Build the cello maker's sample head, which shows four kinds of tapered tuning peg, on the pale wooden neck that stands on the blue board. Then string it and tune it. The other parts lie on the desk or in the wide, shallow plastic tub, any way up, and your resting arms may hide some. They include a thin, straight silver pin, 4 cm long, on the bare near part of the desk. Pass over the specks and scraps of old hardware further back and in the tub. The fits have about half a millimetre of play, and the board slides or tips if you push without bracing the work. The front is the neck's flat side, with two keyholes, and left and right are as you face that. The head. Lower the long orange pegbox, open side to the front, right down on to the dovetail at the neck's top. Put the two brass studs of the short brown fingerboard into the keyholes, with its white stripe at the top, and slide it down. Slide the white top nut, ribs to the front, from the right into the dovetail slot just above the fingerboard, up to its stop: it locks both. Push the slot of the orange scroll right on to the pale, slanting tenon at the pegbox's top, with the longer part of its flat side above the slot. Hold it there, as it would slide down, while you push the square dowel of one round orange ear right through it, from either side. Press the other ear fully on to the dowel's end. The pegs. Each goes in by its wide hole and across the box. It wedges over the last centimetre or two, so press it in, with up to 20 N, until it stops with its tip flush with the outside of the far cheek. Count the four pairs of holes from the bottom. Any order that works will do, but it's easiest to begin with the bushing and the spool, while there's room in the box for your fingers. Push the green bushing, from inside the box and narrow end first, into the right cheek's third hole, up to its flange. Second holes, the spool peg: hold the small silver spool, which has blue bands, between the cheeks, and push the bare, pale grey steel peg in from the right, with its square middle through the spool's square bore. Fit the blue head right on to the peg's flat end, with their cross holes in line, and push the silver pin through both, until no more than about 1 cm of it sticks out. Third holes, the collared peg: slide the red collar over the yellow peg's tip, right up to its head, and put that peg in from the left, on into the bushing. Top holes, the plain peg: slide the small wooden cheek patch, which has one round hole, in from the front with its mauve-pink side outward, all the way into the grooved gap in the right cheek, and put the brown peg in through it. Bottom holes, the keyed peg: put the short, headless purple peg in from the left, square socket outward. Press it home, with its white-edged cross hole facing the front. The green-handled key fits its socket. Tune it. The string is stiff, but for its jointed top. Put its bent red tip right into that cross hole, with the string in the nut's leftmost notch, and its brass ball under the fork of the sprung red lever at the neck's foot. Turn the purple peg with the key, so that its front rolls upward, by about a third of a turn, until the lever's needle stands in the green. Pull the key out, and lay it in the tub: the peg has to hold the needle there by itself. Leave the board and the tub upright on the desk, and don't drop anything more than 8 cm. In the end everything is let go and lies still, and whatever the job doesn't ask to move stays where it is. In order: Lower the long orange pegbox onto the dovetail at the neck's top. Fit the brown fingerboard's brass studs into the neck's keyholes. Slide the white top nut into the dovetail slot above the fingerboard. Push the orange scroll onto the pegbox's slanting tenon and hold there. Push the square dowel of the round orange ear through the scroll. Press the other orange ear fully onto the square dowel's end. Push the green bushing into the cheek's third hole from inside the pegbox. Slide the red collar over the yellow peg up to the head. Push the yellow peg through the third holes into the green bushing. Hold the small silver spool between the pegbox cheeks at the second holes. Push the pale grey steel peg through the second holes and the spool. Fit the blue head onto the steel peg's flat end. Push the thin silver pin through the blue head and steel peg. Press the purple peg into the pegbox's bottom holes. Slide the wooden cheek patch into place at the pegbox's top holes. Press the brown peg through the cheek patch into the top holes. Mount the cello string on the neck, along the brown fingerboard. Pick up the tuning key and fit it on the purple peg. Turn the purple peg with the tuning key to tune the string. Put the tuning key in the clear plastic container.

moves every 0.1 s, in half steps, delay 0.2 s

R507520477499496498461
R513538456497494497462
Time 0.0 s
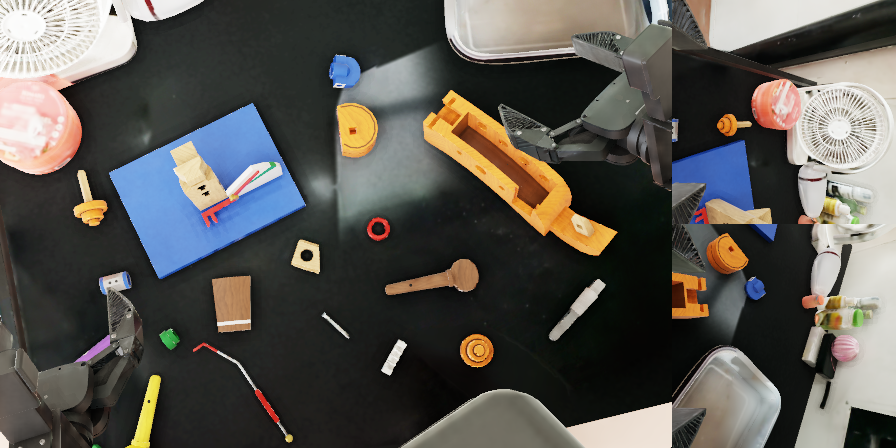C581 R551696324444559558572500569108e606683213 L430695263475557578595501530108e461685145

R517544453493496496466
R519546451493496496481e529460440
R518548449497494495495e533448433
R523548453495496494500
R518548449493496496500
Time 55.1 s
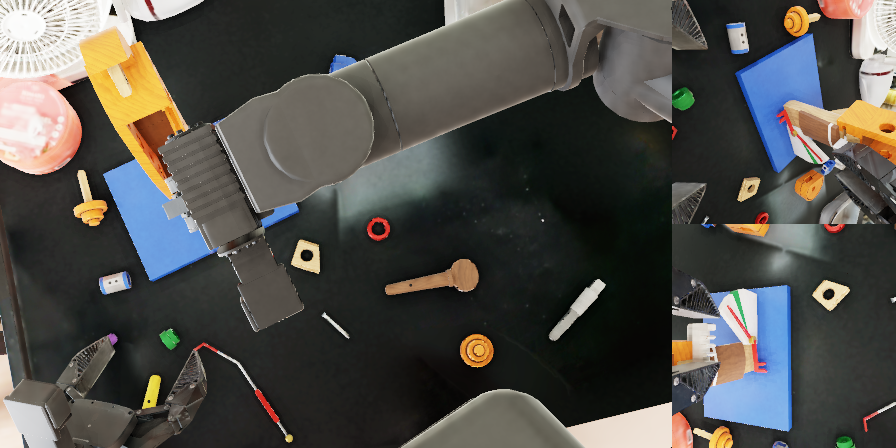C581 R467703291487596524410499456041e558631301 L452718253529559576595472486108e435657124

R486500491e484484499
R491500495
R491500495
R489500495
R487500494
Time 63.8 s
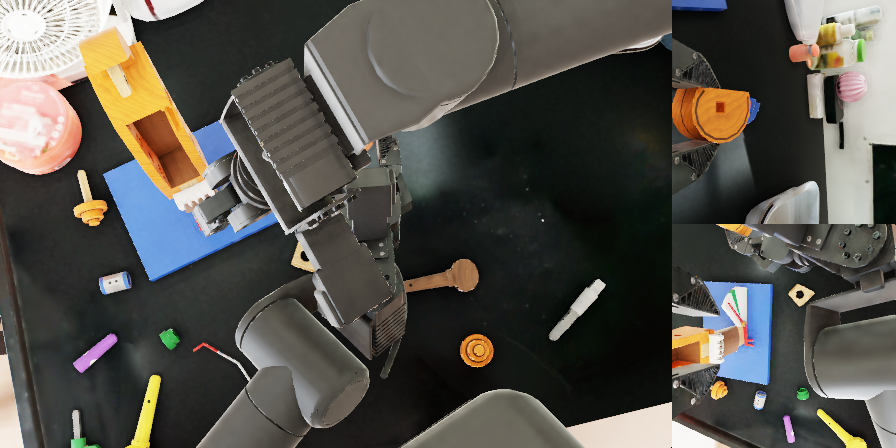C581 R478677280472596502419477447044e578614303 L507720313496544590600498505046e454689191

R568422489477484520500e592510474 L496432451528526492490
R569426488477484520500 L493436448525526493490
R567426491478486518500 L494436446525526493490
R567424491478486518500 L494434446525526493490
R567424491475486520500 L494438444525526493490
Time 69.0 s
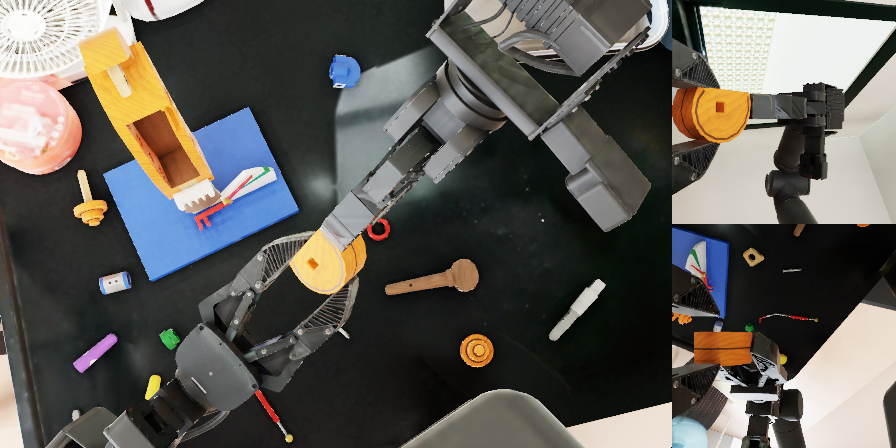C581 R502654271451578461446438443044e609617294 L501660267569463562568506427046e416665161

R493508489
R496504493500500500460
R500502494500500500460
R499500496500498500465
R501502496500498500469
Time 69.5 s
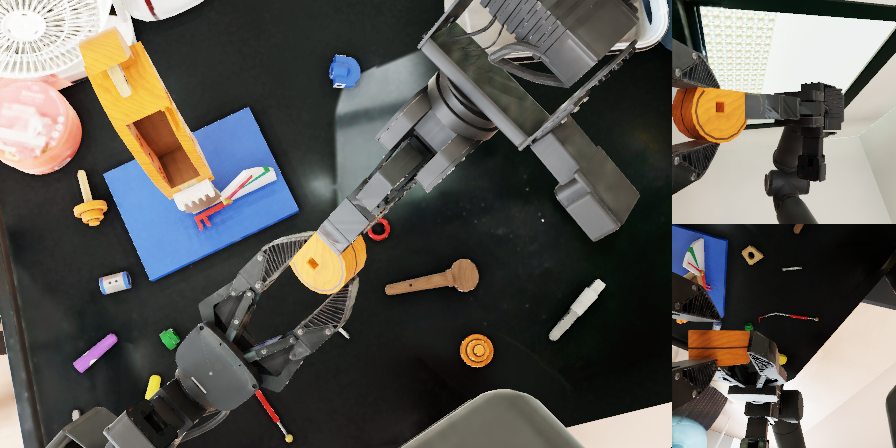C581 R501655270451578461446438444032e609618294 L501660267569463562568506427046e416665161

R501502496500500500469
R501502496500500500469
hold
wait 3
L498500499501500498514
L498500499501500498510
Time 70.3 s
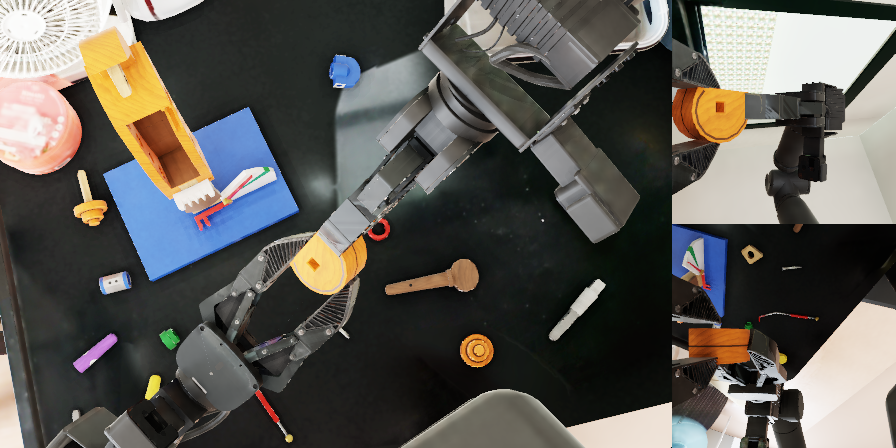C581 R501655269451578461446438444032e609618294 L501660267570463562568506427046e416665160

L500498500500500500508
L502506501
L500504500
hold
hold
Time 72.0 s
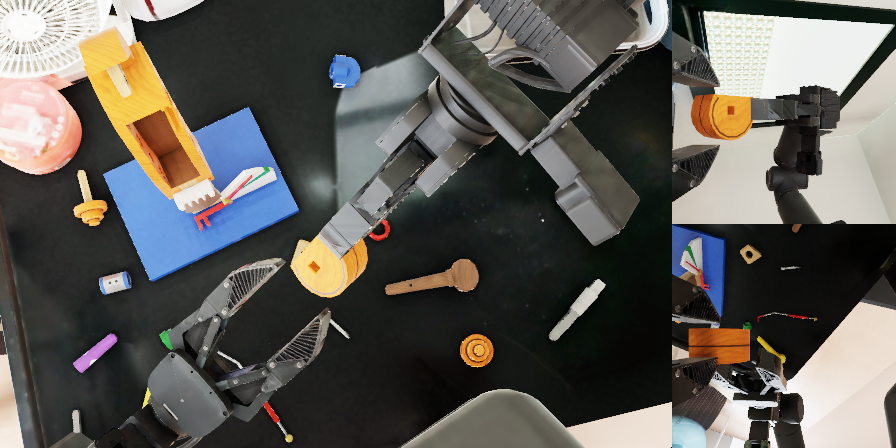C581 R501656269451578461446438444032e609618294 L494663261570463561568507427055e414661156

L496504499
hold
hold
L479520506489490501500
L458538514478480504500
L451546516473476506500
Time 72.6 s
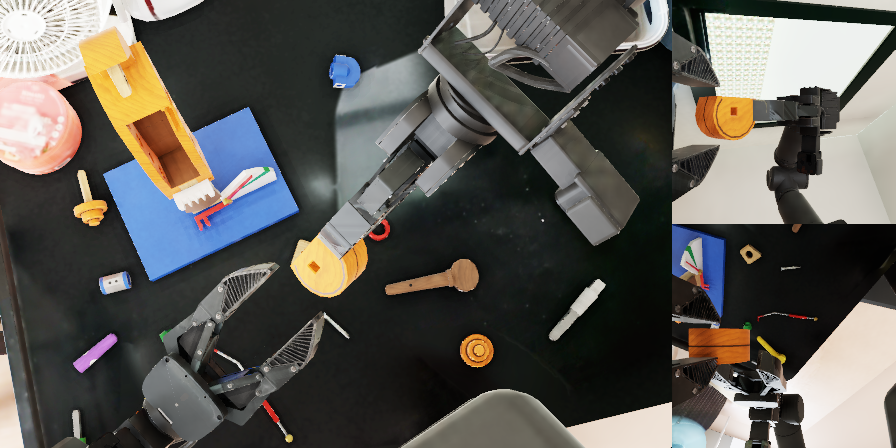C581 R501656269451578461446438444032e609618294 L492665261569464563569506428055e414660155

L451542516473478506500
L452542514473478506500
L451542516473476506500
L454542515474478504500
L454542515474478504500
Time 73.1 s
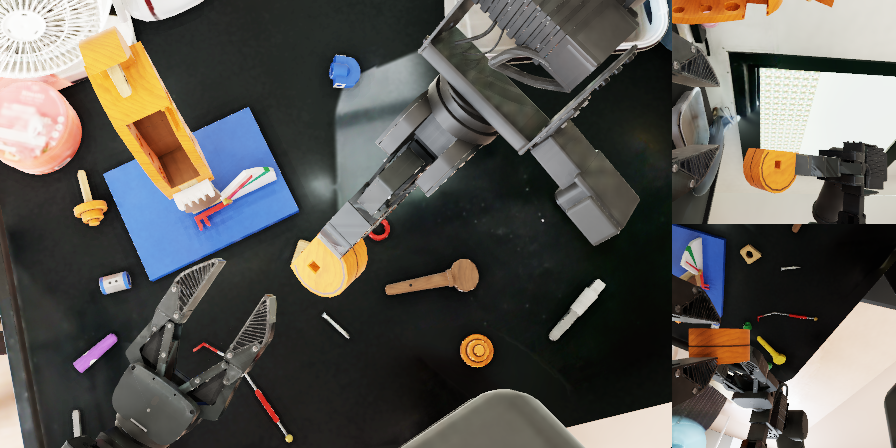C581 R501656269451578461446438444032e609618294 L478677266553487584584494446055e409649150

L451542516473476506500
L451540516473478506500
L454540515473478506500
L453538517475478507500
L453536517475478505500
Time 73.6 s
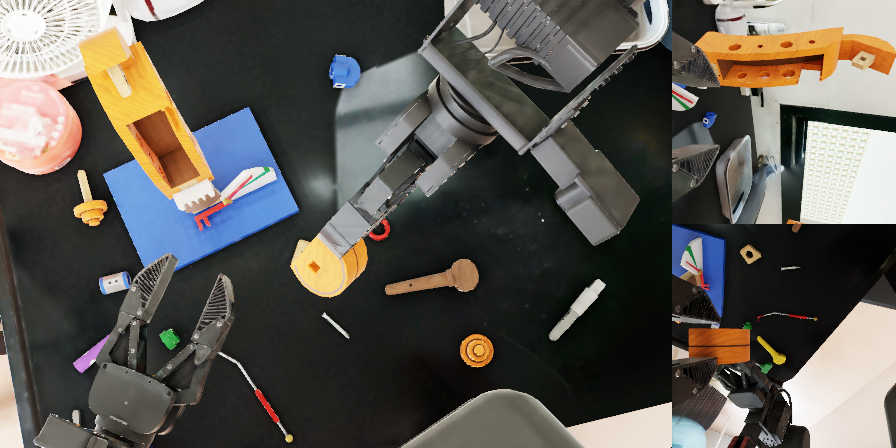C581 R501656269451578461446438444032e609618294 L464690270533512594594487468055e407642148

L450536518475476507500
L452536519475478507500
L452534521475478507500
L450534520477478508500
L454532521477478506500
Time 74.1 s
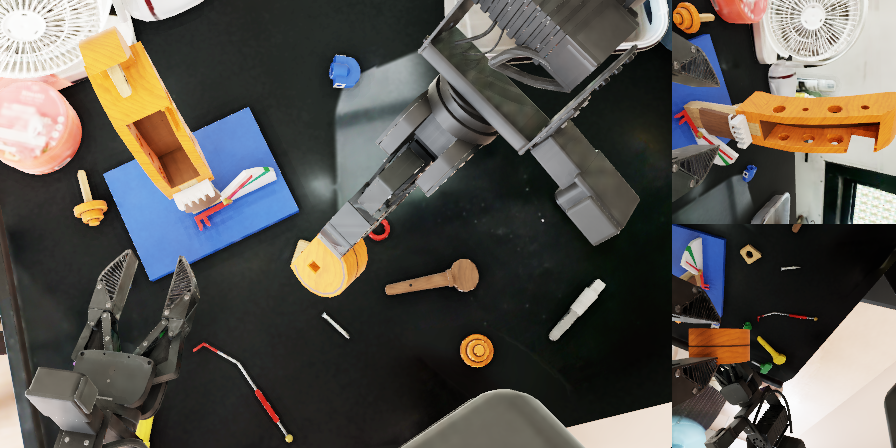C581 R501656269451578461446438444032e609618294 L452701273514535593599487490055e406639149

L452534521475478505500
L453532523477478508500
L453528523479480508500e509542526
L461524519482482505500
L466518517486484504500
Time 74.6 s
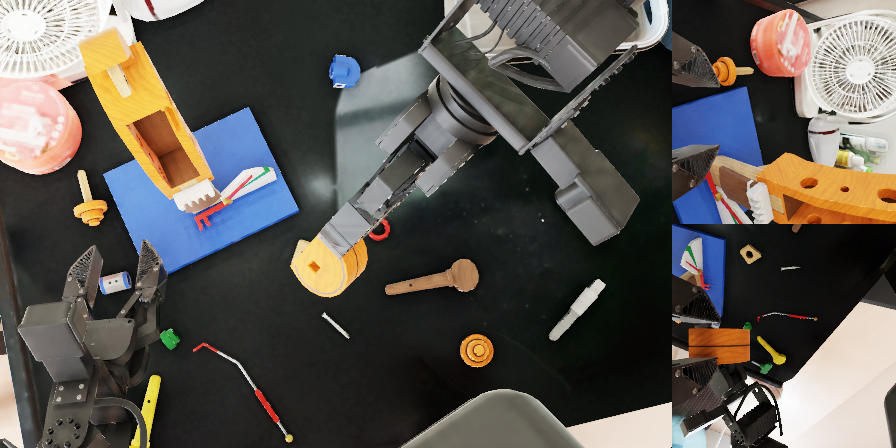C581 R501656269451578461446438444032e609618294 L439713278491558581599494514055e406645154

L483512509493492502500
L484506510495494503500
L481512507493492502500
L483510509493492502500
L485508508493494502500
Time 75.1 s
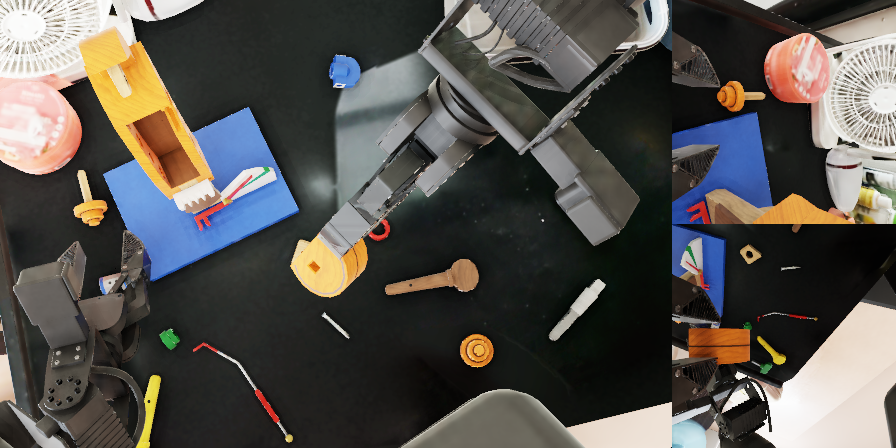C581 R501656269451578461446438444032e609618294 L434717279483564575597498523055e407651159

L487504509495496503500
L487504509495496503500
L488506507496494501500
L488506507496494501500
L493502504
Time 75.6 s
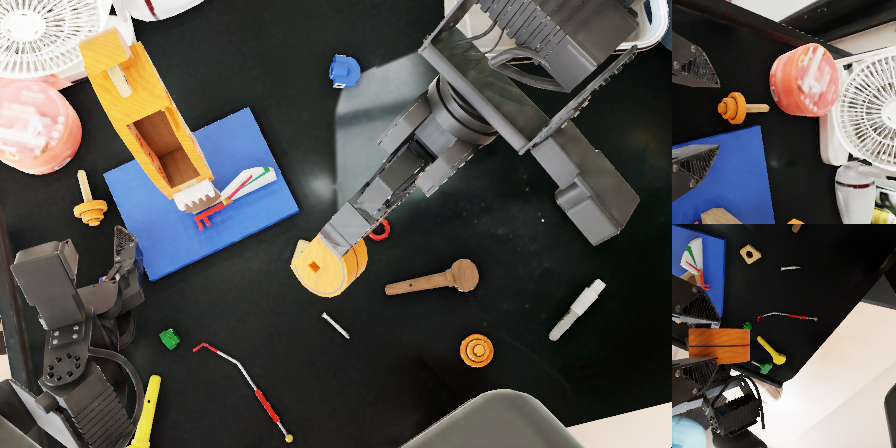C581 R501656269451578461446438444032e609618294 L430719281478568570596501529055e408654162

L497498503
hold
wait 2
L489506522501500496500
L482514538502500494500
L482510532
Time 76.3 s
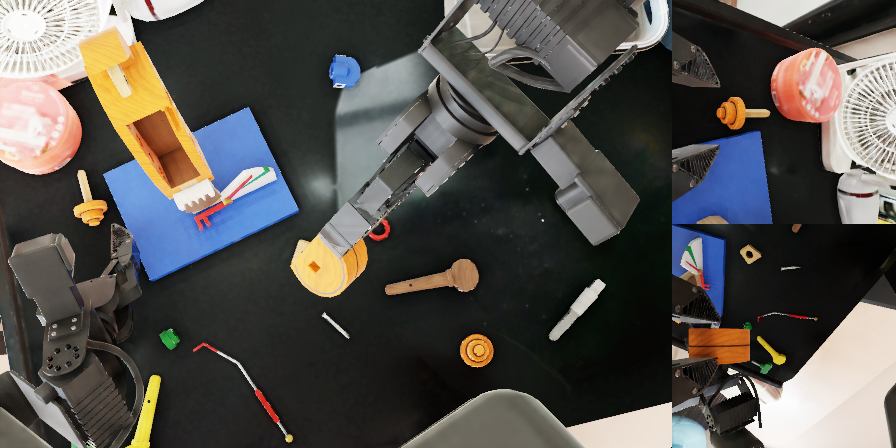C581 R501656269451578461446438444032e609618294 L429720282478569569595501530055e408655164

L488510526503500497500
L490512524
L490512518
L495512515
L498514514
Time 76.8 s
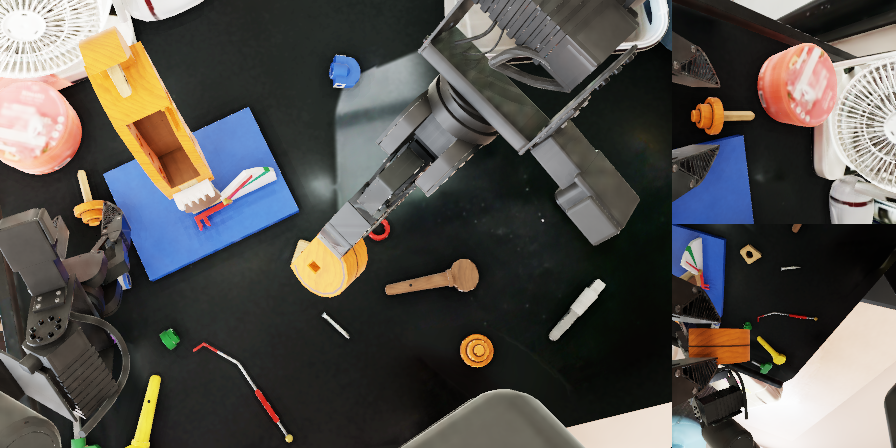C581 R501656269451578461446438444032e609618294 L426723289480569570595497530055e409658168

L498512512
L499510510
L499512510
L499512510
L498510508
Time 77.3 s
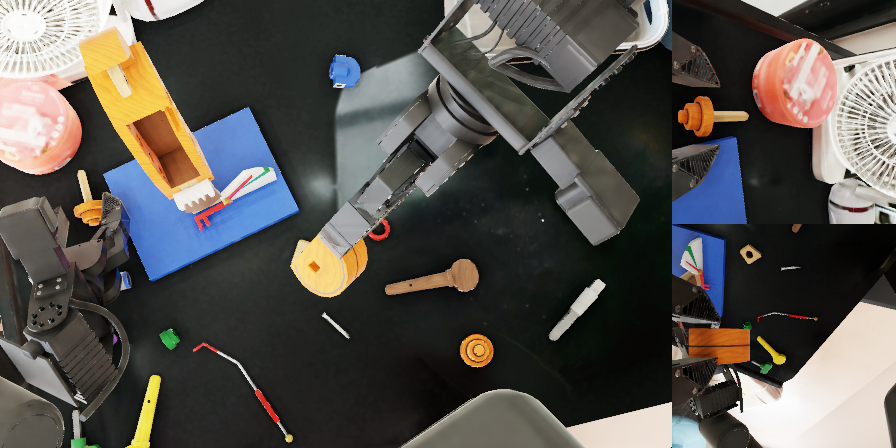C581 R501656269451578461446438444032e609618294 L425726292480569570595497530055e410660170

L499506504500500500460
L501502502500500500460
L502500501500500500460
L500500500500500500463
L500502500500500500463
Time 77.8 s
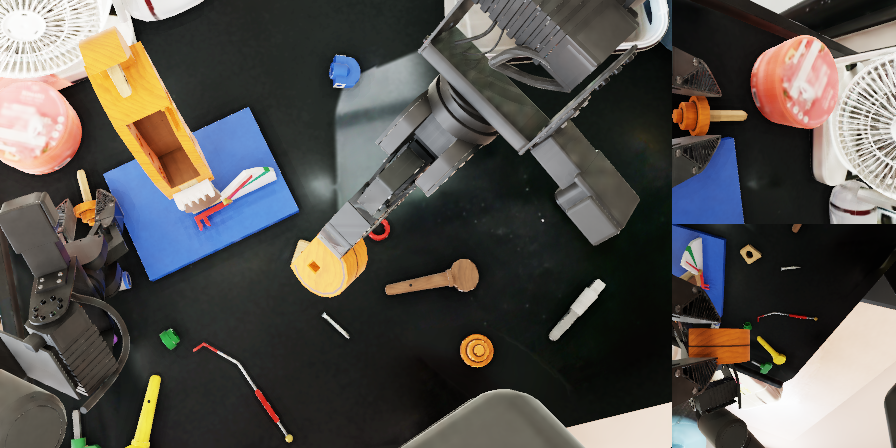C581 R501656269451578461446438444032e609618294 L424727293480569570595497530037e411661171

L500502500500500500463
L500500500
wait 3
L498480499500502500490
L497462497498504499490
L486458498500512500490
L480466498502518501490
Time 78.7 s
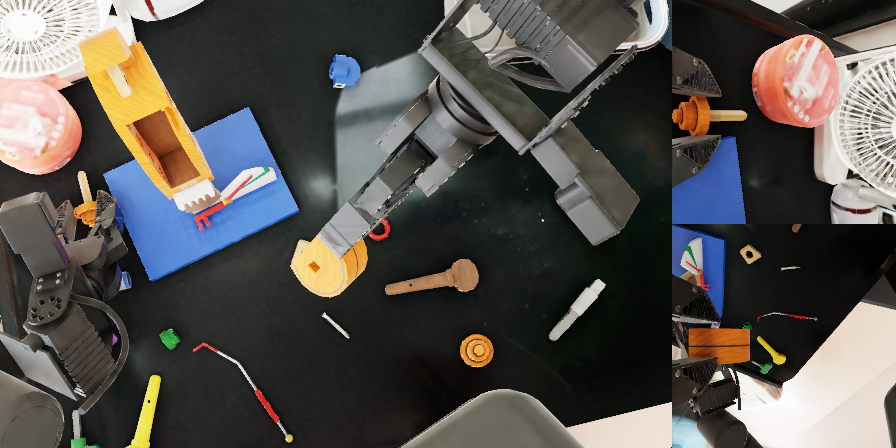C581 R501656269451578461446438444032e609618294 L425726292481570569596497529038e410660171

L470484489499522502490
L472492489499524502490
L471498491499518502490
L477504493499514502490
L483506493499514502490
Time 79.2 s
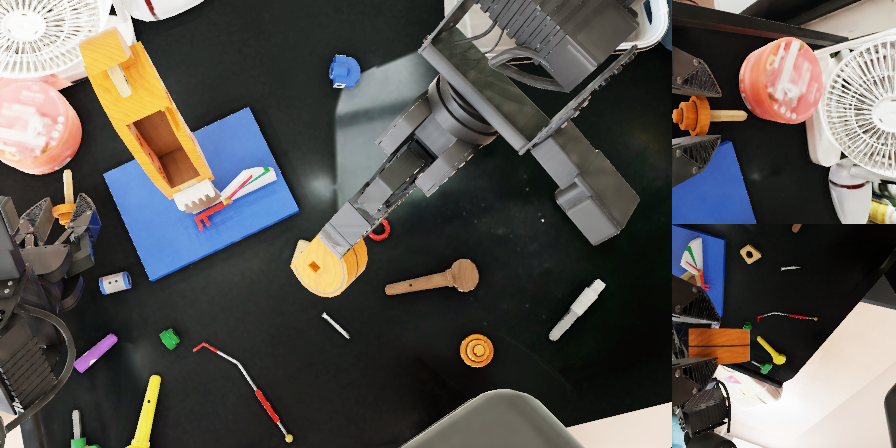C581 R501656269451578461446438444032e609618294 L420721291495569572599497510038e405651167

L482506490498512501490
L481506492498512501490
L483504493499512502490
L483504493499510502490
L489504496
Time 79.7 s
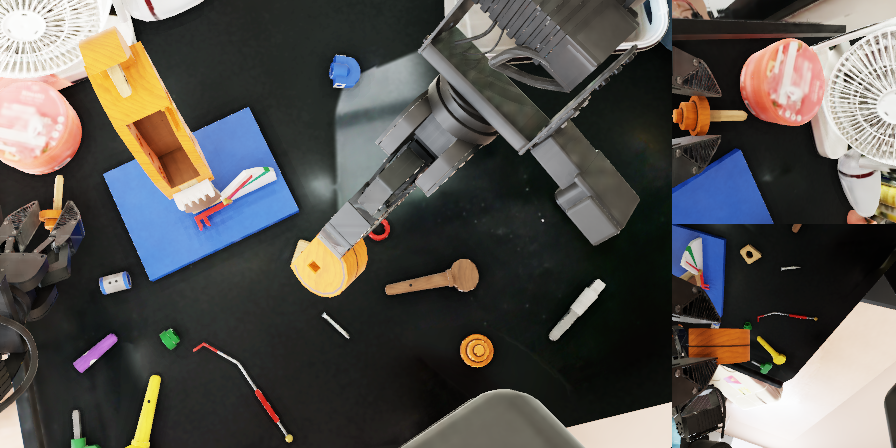C581 R501656269451578461446438444032e609618294 L416722289503570571600498498038e404648166

L494500500
hold
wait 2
L501506498501502498490
L501514498
L497514497
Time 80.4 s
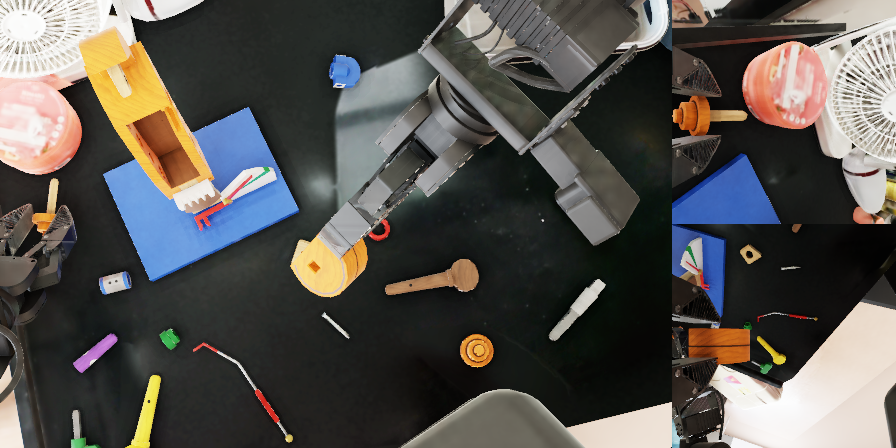C581 R501656269451578461446438444032e609618294 L415722289505570571600498495038e404647166

L501514496
L502514499499500498490
L502514499
L501514498
L501516496
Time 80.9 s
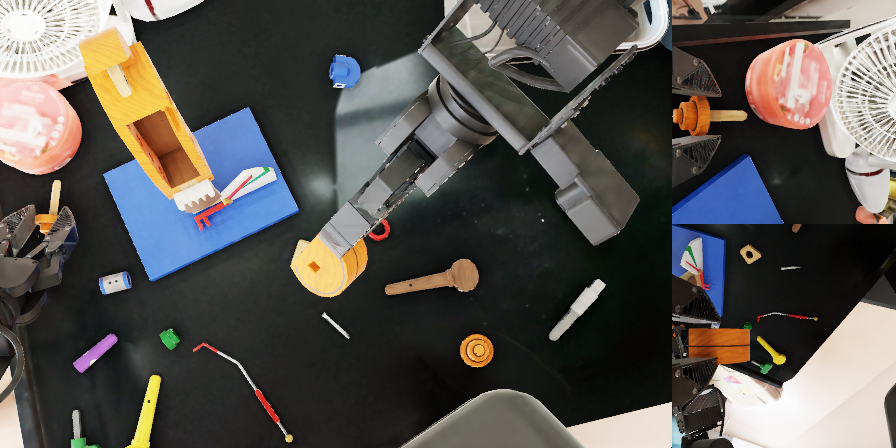C581 R501656269451578461446438444032e609618294 L415725289506570571600497495038e404648166

L501516496499500498490
L501510496
L499504498
hold
hold
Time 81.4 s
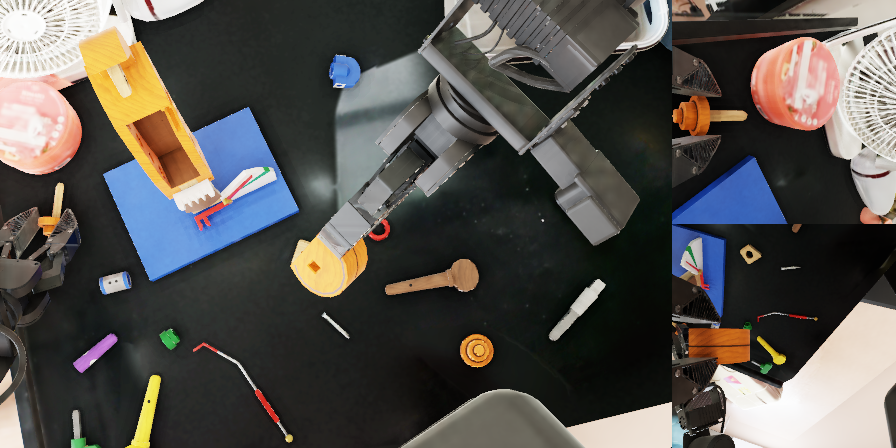C581 R501656269451578461446438444032e609618294 L415727289507570571600496495038e404649166

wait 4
L500500500500500500514
L500500500500500500514
L500500500500500500512
L500500500500500500506
hold
hold
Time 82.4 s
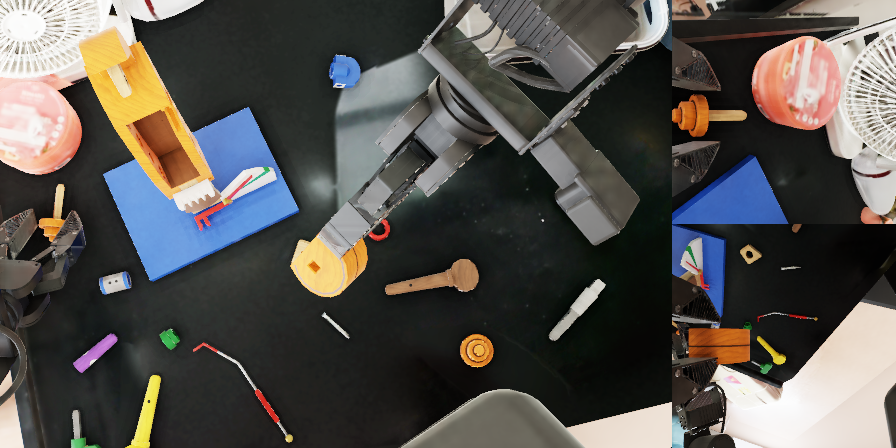C581 R501656269451578461446438444032e609618294 L415727288507570571600496495049e404648166

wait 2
L498484485
L497470470
L497466463506500502500
L499474462510500501500
L501492456516500501490
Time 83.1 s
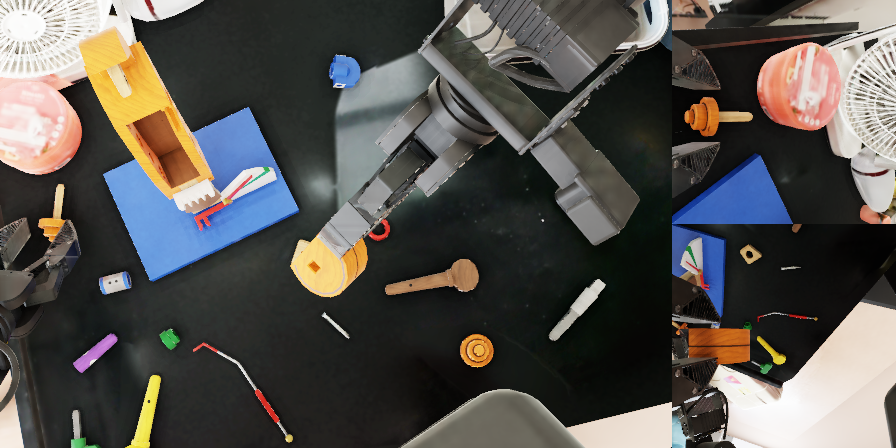C581 R501656269451578461446438444032e609618294 L414724285507570571600496495050e403645162

L503502455520500502490
L509516463508500500492
L507520471506500500500
L502510480512500502500
L503522470508500500500
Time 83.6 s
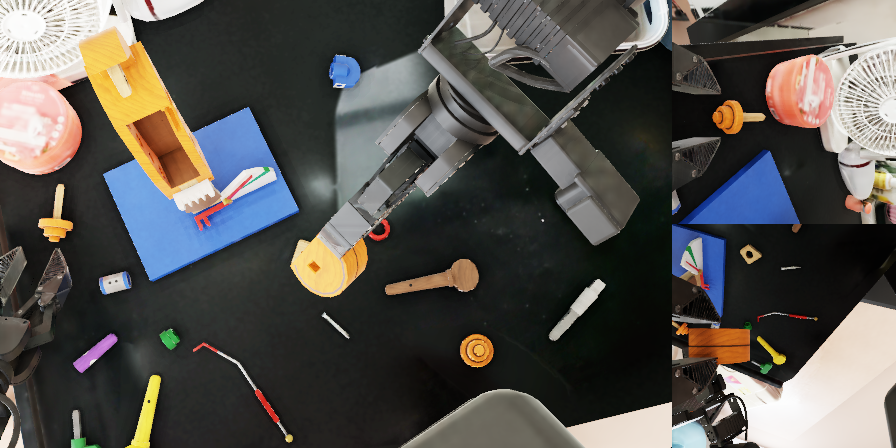C581 R501656269451578461446438444032e609618294 L414721277505558581600498495041e404637153

L504518474504500499500
L500514481504500501500
L498510485506500502500
L501512484506500500500
L501512484
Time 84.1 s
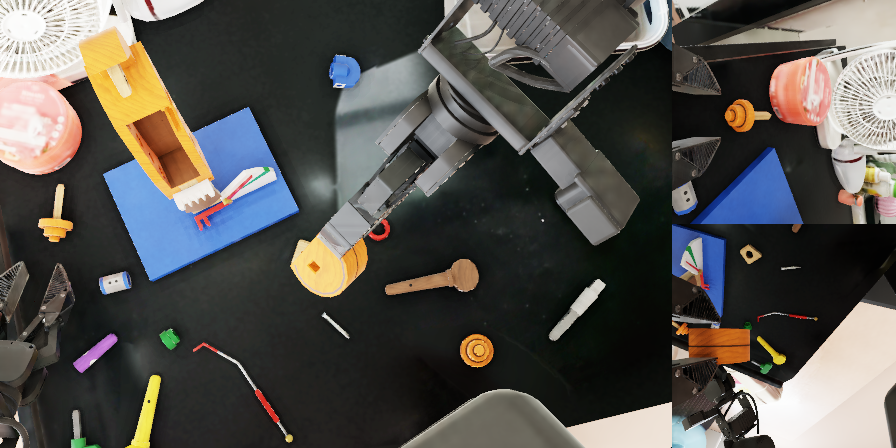C581 R501656269451578461446438444032e609618294 L414724272505552585600499495041e404637150

L502512486504500501500
L502506492
L502506494
hold
hold
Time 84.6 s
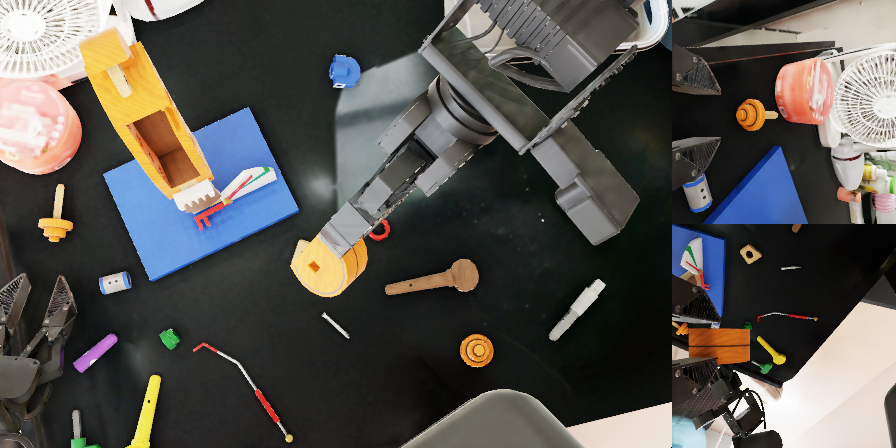C581 R501656269451578461446438444032e609618294 L414726269505550587600500495041e405638150

hold
L501506525
L501510544
L500500540504500499500
L498500535
L499508531
L500504527
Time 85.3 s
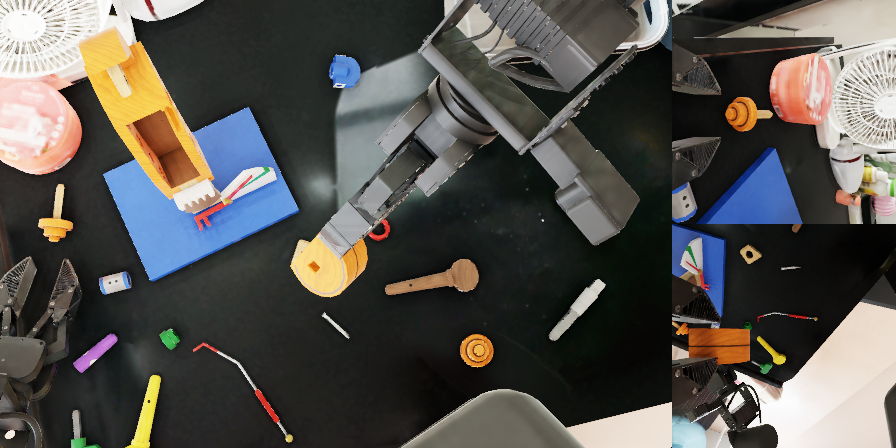C581 R501656269451578461446438444032e609618294 L415728275505549587600499495041e406643152

L497502522
L499504518
L499504518
L498502512
L498500512
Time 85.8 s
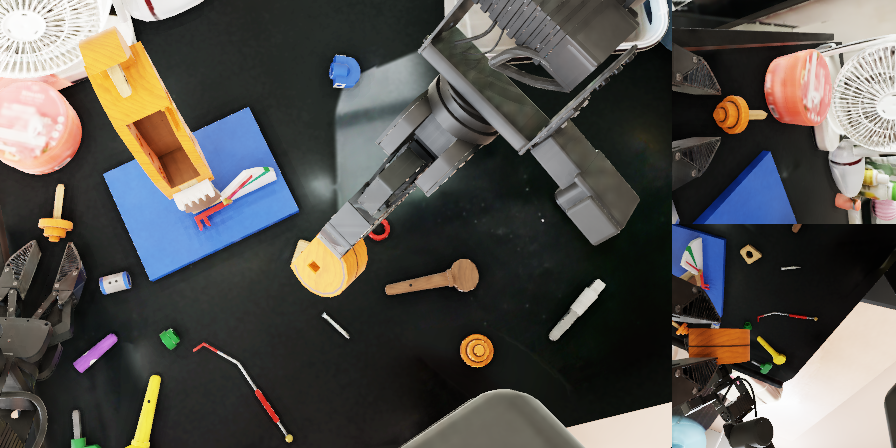C581 R501656269451578461446438444032e609618294 L415730280505549587600499495041e407648155

L498502514
L499504516
L498502514
L500500508500500500460
L499498504500500500460
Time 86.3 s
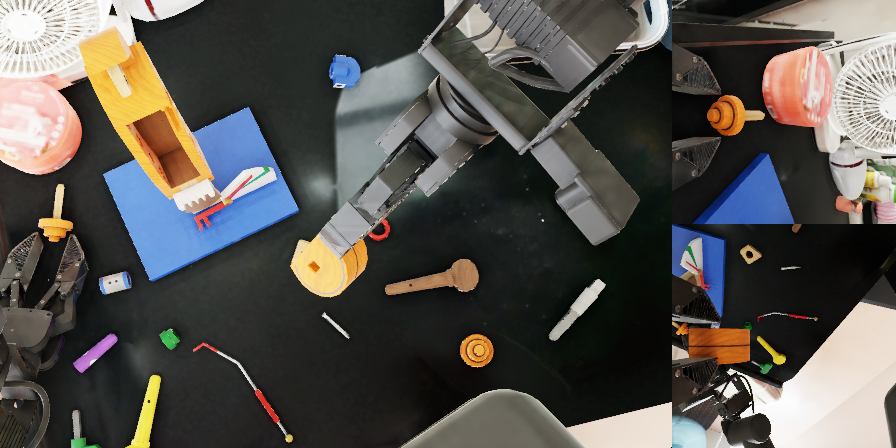C581 R501656269451578461446438444032e609618294 L415731283505549587600499495041e407651157

L499498502500500500469
L499498502500500500477
L499498502500500500477
L499500502500500500477
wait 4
R478498512512506495490 L499476502
R456496522523514492490 L499454502
R449492518528516492490 L505430506502510501490
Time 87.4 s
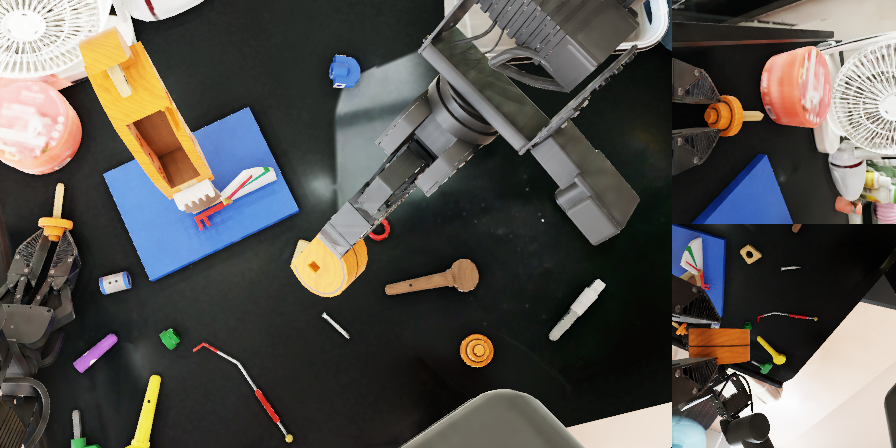C581 R500656270451579463445439443032e608617294 L415731283505549587600499495024e407650157

R450492518528516490490 L512426508502520501490
R468494509516508495490 L506448508501514502490
R469496507516506495490 L508448509500514500490
R461498517521512492490 L517440505498522499490
R467494507516508495490 L505440510502518501490
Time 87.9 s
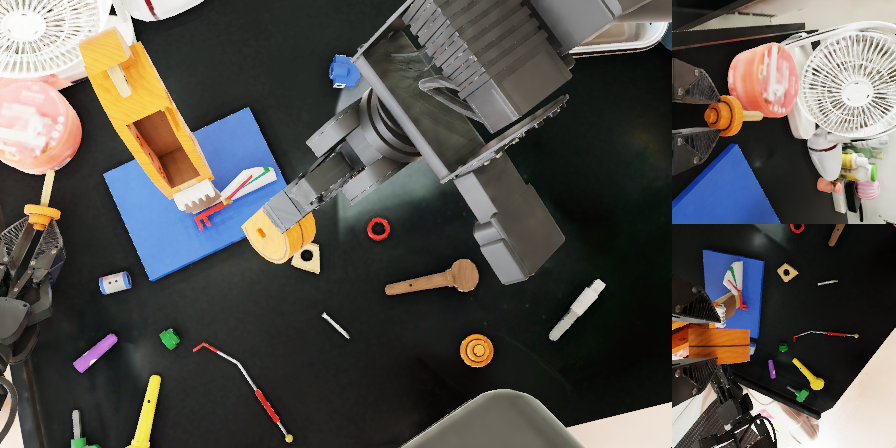C581 R489655277454588488432456441032e598613299 L417717284515550585599498483024e404641155

R468496509516508495490 L507440511502520501490
R463498518521512492490 L517438507498528499490
R466496508519510493490e446494513 L509436513502522501490
R466496508519510493490e443494510 L509434513502522501490
R460496513521512494490 L514434509499528502490
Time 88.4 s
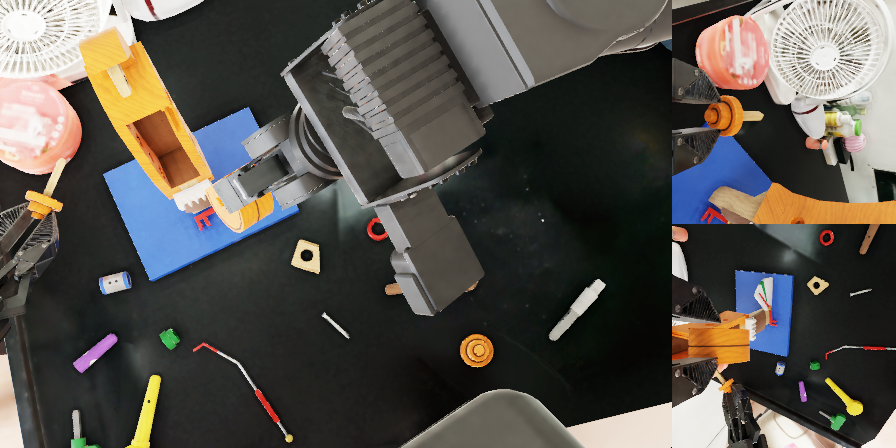C581 R481654281459591506424470443032e588609302 L420703286532550581594497465024e402636156

R466496508516508495490 L504436514501522502490
R465496512517510493490 L507438512502522501490
R460496521521514492490 L514436510500528500490
R465496512519510493490 L509438513502522501490
R465496512519510493490e443454487 L508436515502520501490
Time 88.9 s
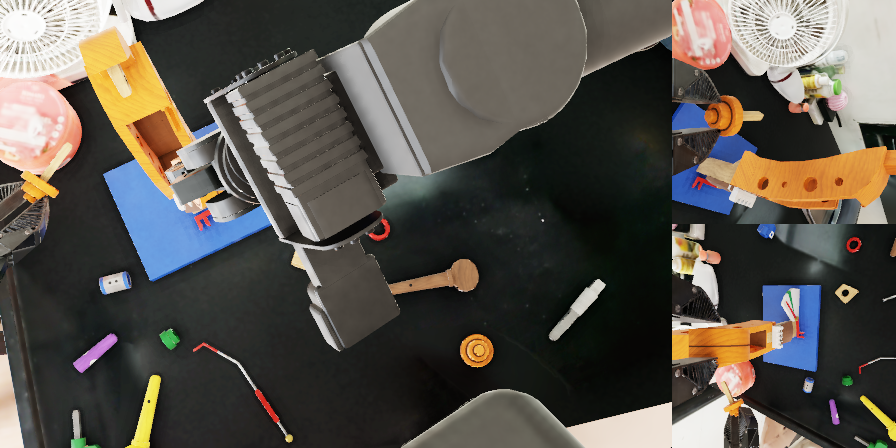C581 R472653285467591525416484448032e574605303 L424689287550551570583496444024e401634159

R461496519521514492490e435444480 L512434510500526500490
R466494517519510493490 L509438513502522501490e499518537
R473492519512506495490 L506438514502522501490e499518544
R477486527509506497490 L514434510500526500490
R482486524507504498490e484460483 L509440513502522501490
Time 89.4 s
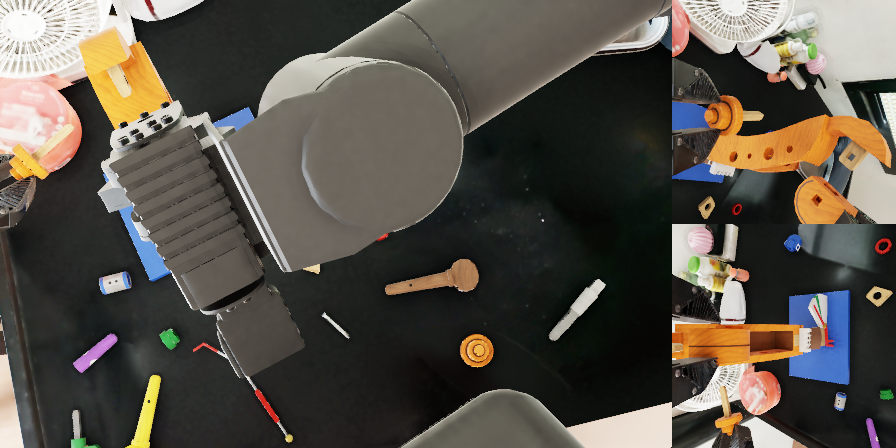C581 R463652289475588542411497454032e559596300 L428674289564551557569495427024e400636168

R491494510e496458484 L509444513502520501490
R498494508 L510454509500518500490
L510454509502516501490
L506466506500514500490
Re502478492 L505478506500510500490
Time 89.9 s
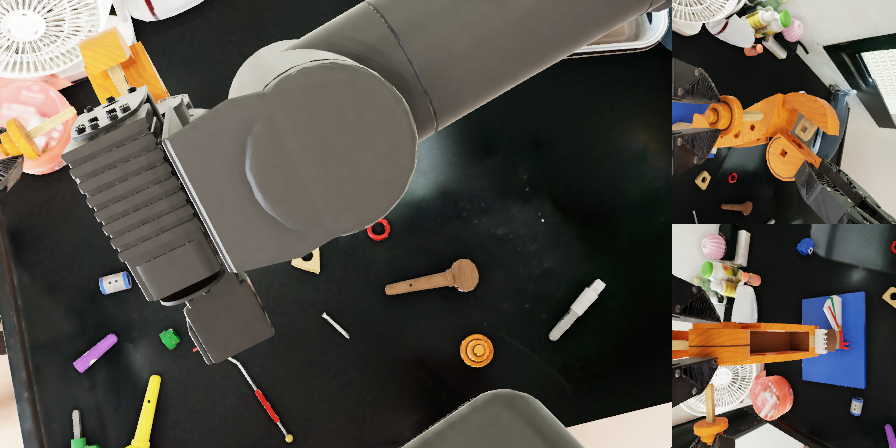C581 R461650292477586545410499456032e557590297 L431658290575551543552495414024e399637180

Re503474490 L506486508
R501498502 L510492507500504500490
L513494506
L511496505499504502490
L509494505
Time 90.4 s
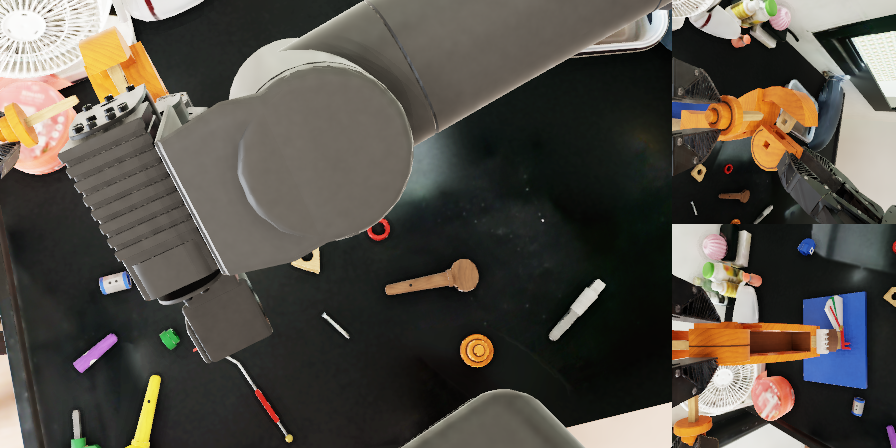C581 R461650293477586546410500456032e557587296 L433654292578550538547495412024e400636185

Re503478490 L509494505500504500490
Re503478490 L509494505
R501496502 L507498504
hold
hold
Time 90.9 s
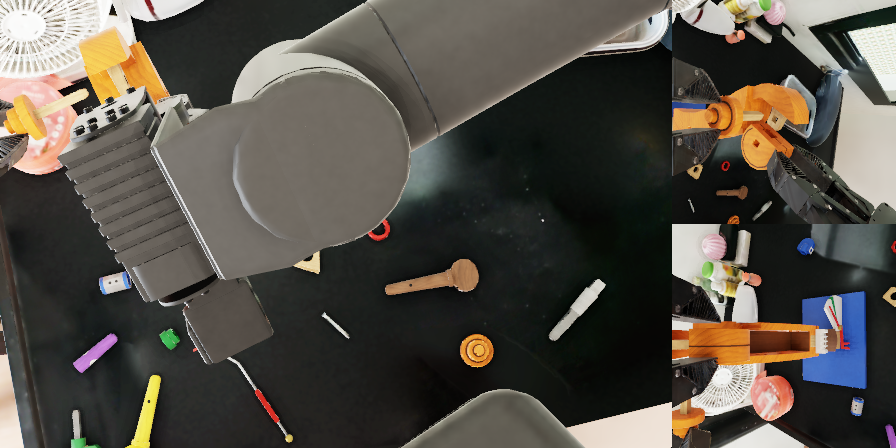C581 R461650292477586546410500456032e557585295 L435653293578550536545495411024e400636187

hold
hold
hold
hold
hold
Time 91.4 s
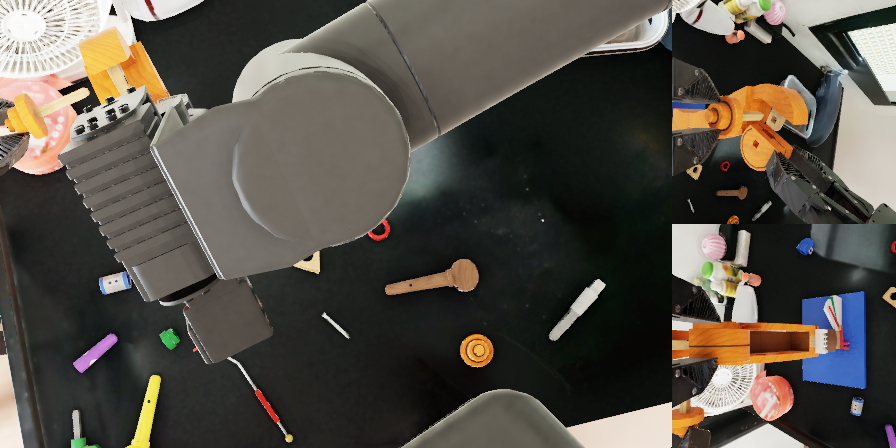C581 R461650292477586545410500456032e557585295 L435653293578550536545495411024e400636187

hold
R496496507
R494492513
R493490515
R494492513
R495492511
R495492511
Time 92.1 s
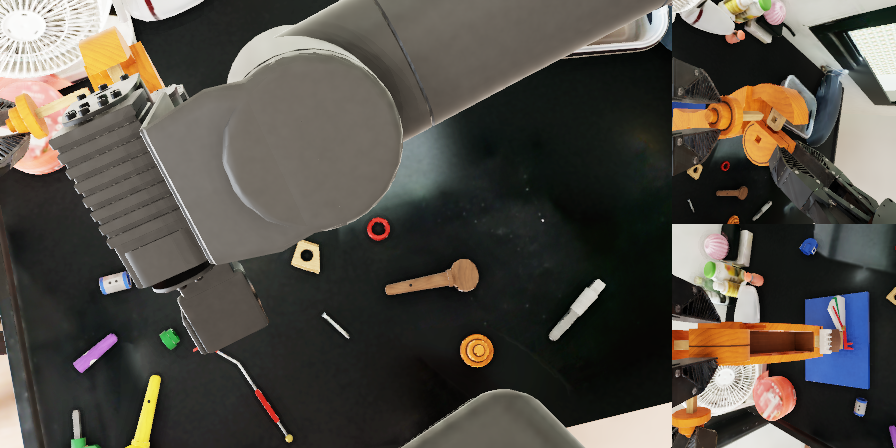C581 R460649294477586545410500456032e557585295 L435653293578550536545495411024e400636187

R495492511
R495492511e498488493
R496494507e498490493
R500494506
hold
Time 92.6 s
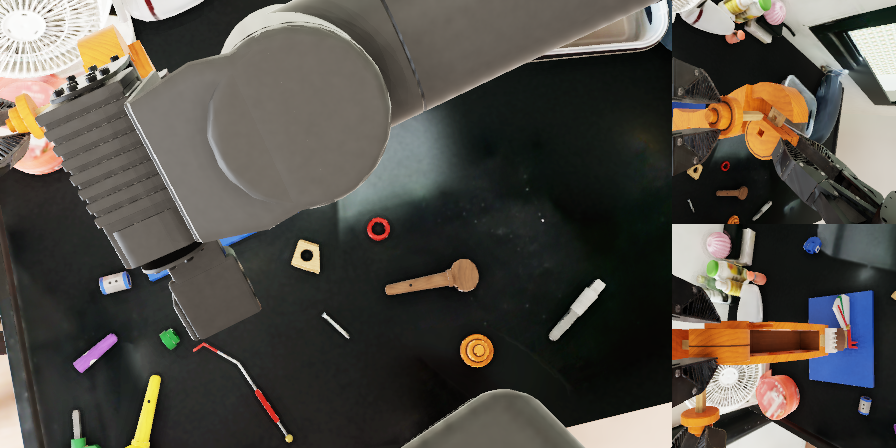C581 R459647296477586545410499456032e557584294 L435653293578550536545495411024e400636188

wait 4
R498496508
R494494513
R494492513
R496496507
R496496505
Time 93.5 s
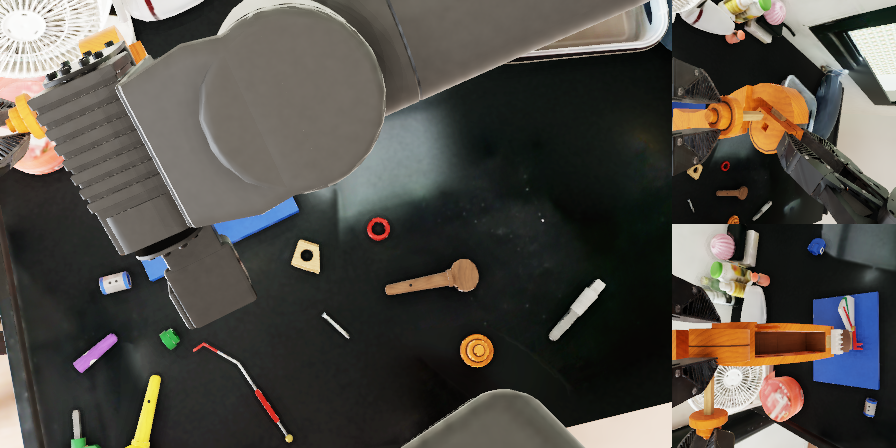C581 R458646298478586545410500456032e556583294 L435653293578551536545495411024e400636188

R494494506
R493494508
R494494506
R495496503
hold
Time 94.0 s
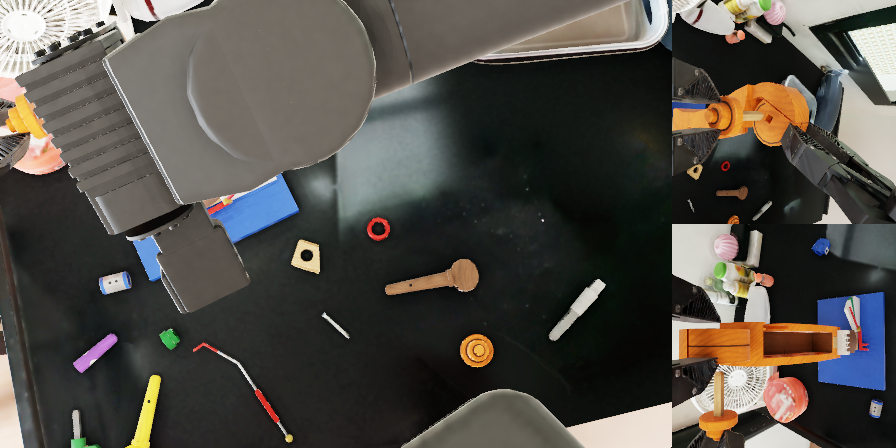C581 R457645300478586545410500456032e556583294 L435653293578551536545495411024e400636188

hold
hold
L506500502502502501490
L510500501504502499490
L514500502
L511500499502502499490
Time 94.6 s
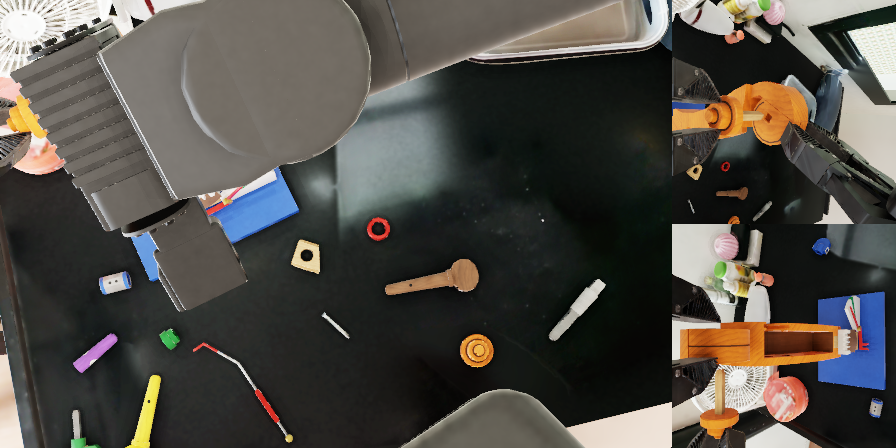C581 R457645300478586545410500456032e556583294 L436653293578550536544496410024e400636188

L504498499
hold
hold
hold
L504500501
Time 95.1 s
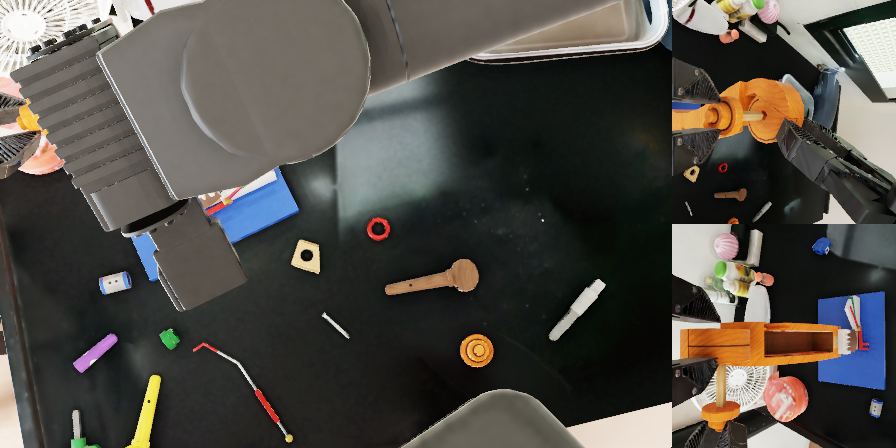C581 R457645300478586545410500456032e556583294 L438653294579550536543497410024e400637188

L508500502
L510500503
L510500503
L511500504
L511500504
L508500500
L504500499
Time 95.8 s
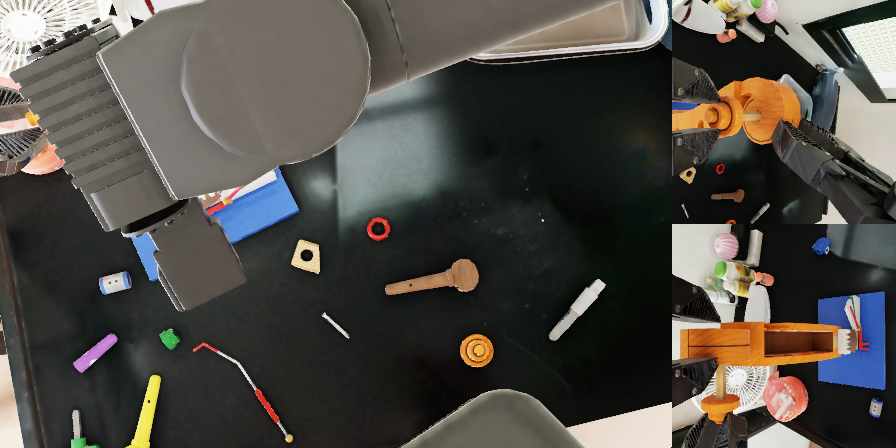C581 R457645300478586545410500456032e556583294 L440653295579549537544498410024e400637188

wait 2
L506500500501500498490
L508500502
L508500502
L510500503
L510500503
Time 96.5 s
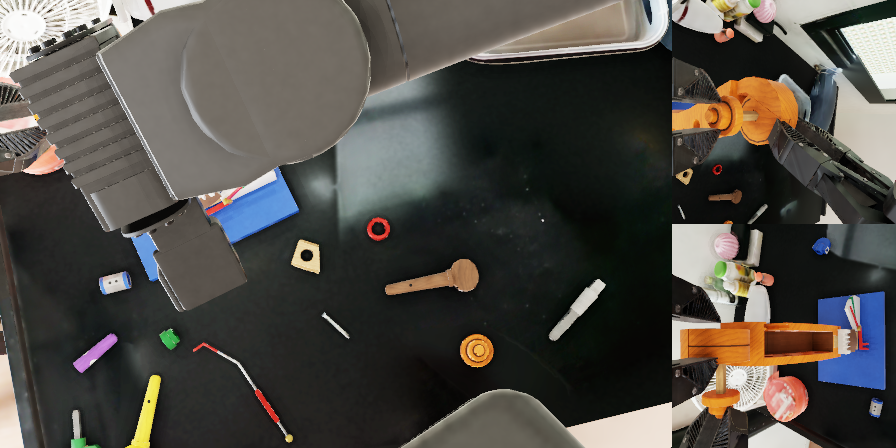C581 R457645300478586545410500456032e556583294 L441653295579549537544497410024e400637188

L510500503
L508498500
L504498499
hold
hold
